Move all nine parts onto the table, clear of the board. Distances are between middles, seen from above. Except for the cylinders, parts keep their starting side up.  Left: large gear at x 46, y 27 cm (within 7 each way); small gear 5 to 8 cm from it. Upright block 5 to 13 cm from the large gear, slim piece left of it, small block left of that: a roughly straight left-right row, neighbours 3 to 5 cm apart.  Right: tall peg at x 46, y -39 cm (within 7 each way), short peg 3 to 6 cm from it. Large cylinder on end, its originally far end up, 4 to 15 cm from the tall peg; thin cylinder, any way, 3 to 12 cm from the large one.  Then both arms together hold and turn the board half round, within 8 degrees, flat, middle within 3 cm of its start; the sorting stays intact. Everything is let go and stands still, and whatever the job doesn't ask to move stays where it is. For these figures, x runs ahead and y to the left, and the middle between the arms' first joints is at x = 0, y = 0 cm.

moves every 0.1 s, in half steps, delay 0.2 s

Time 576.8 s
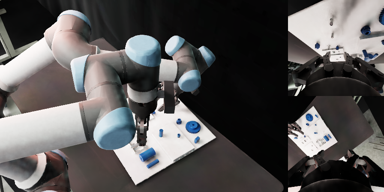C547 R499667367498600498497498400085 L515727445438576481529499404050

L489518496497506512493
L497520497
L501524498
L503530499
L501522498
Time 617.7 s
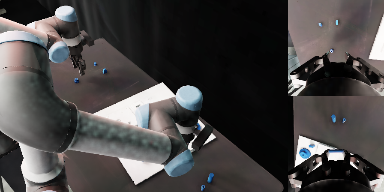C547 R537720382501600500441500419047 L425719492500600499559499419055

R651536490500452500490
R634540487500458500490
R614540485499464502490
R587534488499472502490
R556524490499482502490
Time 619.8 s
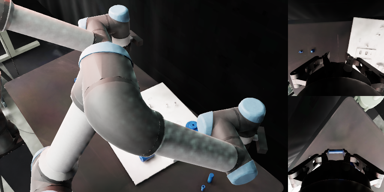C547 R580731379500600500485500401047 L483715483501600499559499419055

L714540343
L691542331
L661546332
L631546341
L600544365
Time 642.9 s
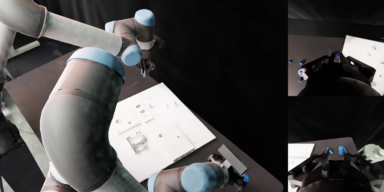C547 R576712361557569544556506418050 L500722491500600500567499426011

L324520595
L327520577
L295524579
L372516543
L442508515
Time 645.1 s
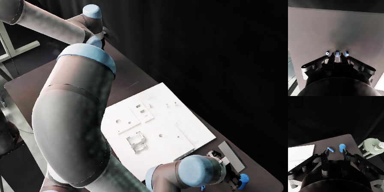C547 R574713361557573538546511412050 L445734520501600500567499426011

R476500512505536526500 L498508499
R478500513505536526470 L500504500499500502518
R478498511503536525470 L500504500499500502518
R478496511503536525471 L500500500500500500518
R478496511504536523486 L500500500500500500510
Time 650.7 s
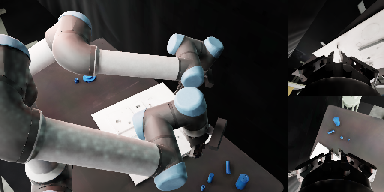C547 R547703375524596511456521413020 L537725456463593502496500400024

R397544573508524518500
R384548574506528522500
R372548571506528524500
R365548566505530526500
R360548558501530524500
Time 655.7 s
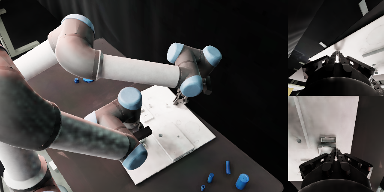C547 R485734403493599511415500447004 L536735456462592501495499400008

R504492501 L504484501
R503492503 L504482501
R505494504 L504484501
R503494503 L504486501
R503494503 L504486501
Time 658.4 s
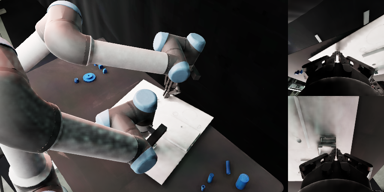C547 R495732397489599508440500420004 L524732465465593488531500405008

R523502492497480501497 L470504505500478500492
R523502492497480501497 L472502506498478499492
R523502492500480500497 L471502503498478499492
R524502494500478500497 L471502503498480499492
R524502494500478500497 L468502504500478500492
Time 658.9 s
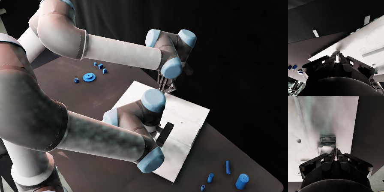C547 R500732395488599506453500412004 L518732467467593482546500411008

R525502497500478500497 L469502503500478500492
R526502495500478500497 L468502500499478502492
R526504495499478502497 L466504499499476502492
R525502497499478502497 L467504497499476502492
R526504500499478502497 L467502497500476500492
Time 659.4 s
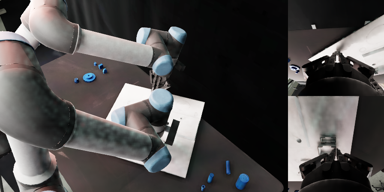C547 R506732394487599504469500405004 L512732468470593477560500420008

R526502500500476500497 L467502497498478499492
R520504499500484500497 L475502497498484499492
R517502500500484500497 L476504495498484499492
R521504502499482502497 L474502494500482500492
R525502503500476500497 L467502491499476502492
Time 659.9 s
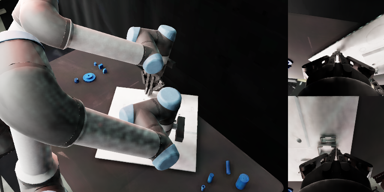C547 R511732394487599502485500401004 L505732468475593473572499431008

R519504501500484500497 L475502492499482502492
R518502503500484500497 L475502492497482501492
R522504505499482502497 L473502491498480499492
R526502506499476502497 L466502488500476500492
R519504506498482499497 L474502490500482500492
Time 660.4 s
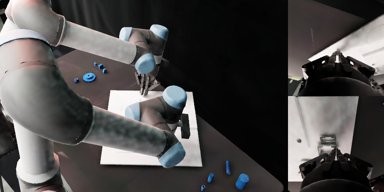C547 R516732395487599500499500400004 L499732467478593469582500442008

R519502507500482500497 L475504488500482500492
R520504508500480500497 L473504487498480499492
R524504510499476502497 L467504485497476501492
R519504507500480500497 L474502485497480501492
R518502509500480500497 L476502486499480502492
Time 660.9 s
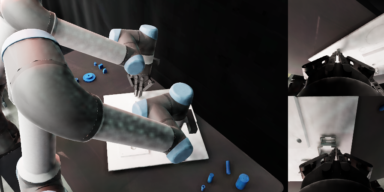C547 R521732397487599498515500401004 L493732465484593466590499456008

R517502511500480500497 L474502483500480500492
R523504513497476501497 L471502482500476500492
R517504511499480502497 L474502483498480499492
R516504513499480502497 L475502481498480499492
R516504513500480500497 L476502480497480501492
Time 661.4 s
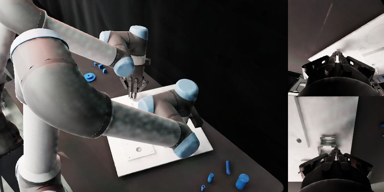C547 R526732399487599495533499406004 L486732461490593464596500473008

R519504516500476500497 L473502476499476502492
R516504513500478500497 L477502478499478502492
R516504515499480502497 L477502478500478500492
R515504517497480501497 L479502477500480500492
R517504518497478501497 L476502473500478500492
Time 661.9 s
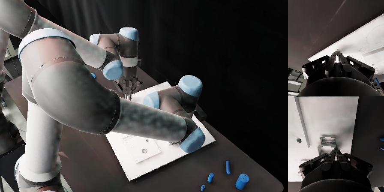C547 R530732402488599494547500412004 L482732458496593463599500488008

R515504517500478500497 L480504475498480499492
R515504517500478500497 L481504473498480499492
R514504519500478500497 L481504473497480501492
R513504520497478501497 L480502470499478502492
R512506518499480502497 L481502473500478500492
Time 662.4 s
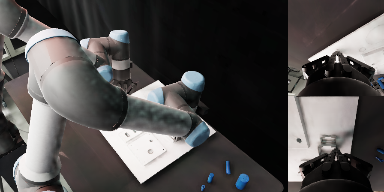C547 R534732406490599492561500421004 L477732453502593462600500505008

R511504520499478502497 L483502472500480500492
R511504520500478500497 L484502470498478499492
R511504522498476499497 L483502467497478501492
R508506518500480500497 L486502471500480500492
R507506520499480502497 L486502471500482500492
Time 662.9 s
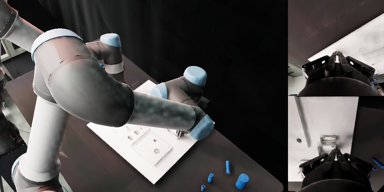C547 R537732411491599490574499433004 L473732447509592463597500524008

R508504523499480502497 L489504470500480500492
R507504525497476501497 L487504467497478501492
R507504520500480500497 L490502470499480502492
R504506521500480500497 L490502470500480500492
R504506523500480500497 L491502468500480500492
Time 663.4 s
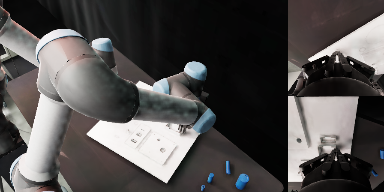C547 R539732416493599488584500445004 L470732441514593465593500538008

R504504527497476501497 L491502464498478499492
R503504520499480502497 L492502471500482500492
R501504520499480502497 L494502472500482500492
R500506522500480500497 L495502470500482500492
R500506526498478499497 L495502465498478499492
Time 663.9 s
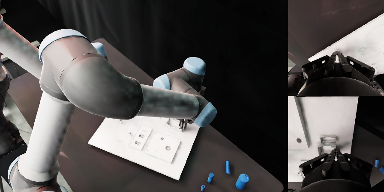C547 R541732421495599487591500459004 L469732435520593468586500552008

R499506519499482502497 L496502473500484500492
R498506521499482502497 L498502473500482500492
R497506523499480502497 L499502470500482500492
R498506527498478499497 L499502465500476500492
R497504518500484500497 L500502474500484500492
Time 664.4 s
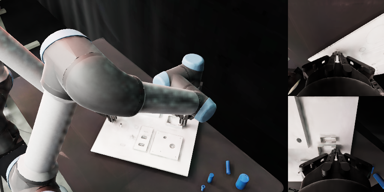C547 R541732425496599487596500473004 L468732429524593471577500564008

R495506517499484502497 L502500475500484500492
R494506519499482502497 L502502473498484499492
R494506526499476502497 L503502465498478499492
R495504517500484500497 L501502477500486500492
R493506517500484500497 L503500477500486500492
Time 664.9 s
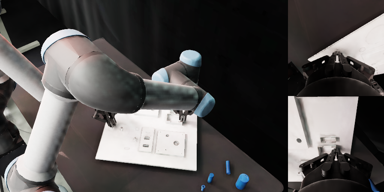C547 R541732431499599486599500489004 L468732422529592475565500576008

R492506520498482499497 L503500475500484500492
R490506524497478501497 L506502468498478499492
R490506524499478502497 L509502467500478500492
R488506523499478502497 L509502467500478500492
R489506522499480502497 L508502471500480500492
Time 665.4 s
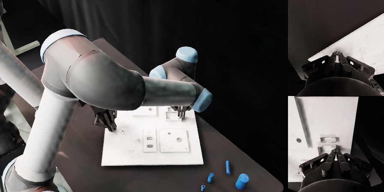C547 R540732435501599486600499502004 L469732417532593479555500584008

R487506523497480501497 L509502471500480500492
R487506523500478500497 L511502472500480500492
R487506521500480500497 L510502474500482500492
R487506521500480500497 L512502475500482500492
R485506520497480501497 L513502473500480500492
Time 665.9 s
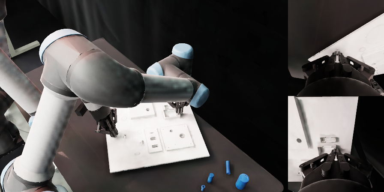C547 R538732441504599487598499520004 L472732410535593485539500592008

R486506518497480501497 L512504475500482500492
R484508517499480502497 L514504476500482500492
R484508517499480502497 L517504474500480500492
R485508516500482500497 L513504477500482500492
R485508516498482499497 L515506478500482500492
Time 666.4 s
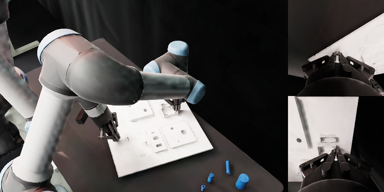C547 R536732444505599487594500533004 L474732405536593490527500596008

R482508517500480500497 L518508477500482500492
R486508514499484502497 L516506481500484500492
R484510513499484502497 L516506481500484500492
R483510515497482501497 L519508480499482502492
R484508513498482499497 L516508481500484500492
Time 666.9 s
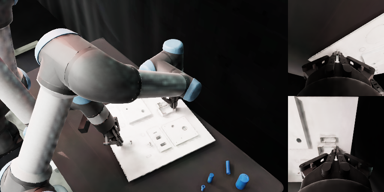C547 R533732448507599488589500546004 L477732401538592495513500599008

R489510506500490500497 L508510490500492500492
R496514500 L501510496
R496512499 L501512498
R498510499 L501508498
R496506499497500501517 L501508498500500500516
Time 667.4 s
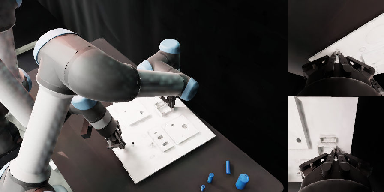C547 R531733450508599488585500553004 L480733398538592497505501600008

R496506499497500501517 L501506498500500500516
R496504499500500500517 L501504498500500500516
R499506497500500500505 L498504499501500503507
R499490497 L498490499
R499474497 L500474500
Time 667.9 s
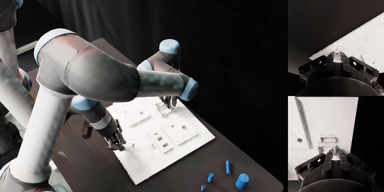C547 R531734450508599488585500553020 L480733398538592497505501600024

R497446503 L487446501
R494428509 L471430501
R492410514500500500540 L456414502500500500540
R490406515500500500540 L452408502500500500540
R494436510500500500540 L467440502500500500540
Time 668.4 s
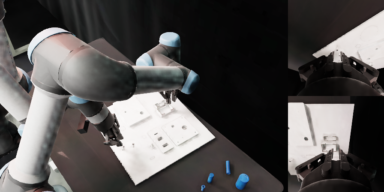C547 R530722451507599488585500553020 L476721398538593498505501600024

R496472505500500500540 L484478502500500500540
R499496502500500500540 L497506503500500500536
R497498501500500500528 L495506502502500501524
R498498499500500500515 L495506502501500503512
L495506502
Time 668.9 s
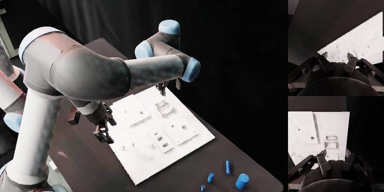C547 R529714453507599487585500553076 L472713398538592497505501600078

hold
hold
hold
hold
hold
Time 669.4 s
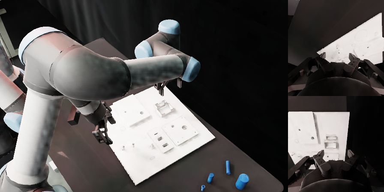C547 R529714453507599487585500553085 L472714399538593498505501600084

hold
hold
hold
hold
hold
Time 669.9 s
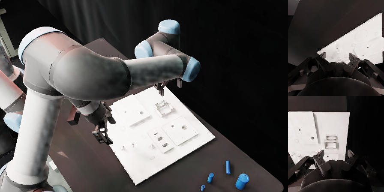C547 R529714453507599487585500553085 L472714399537593498505501600084

hold
hold
hold
hold
hold
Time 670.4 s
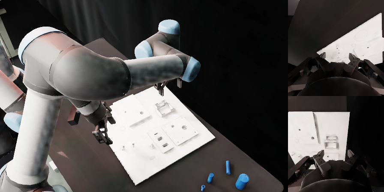C547 R529714453507599487585500553085 L472714399537593498505500600084

done
